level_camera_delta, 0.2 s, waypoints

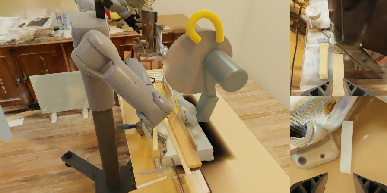R -44 748 944, 7 99 15, -19 17 -97, 23. L -49 585 1595, 53 84 11, 21 0 -98, 10. Camera 793, 0 59 81, 100 0 0

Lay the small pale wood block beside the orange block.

R500503500500501500501 L507504501500500500490
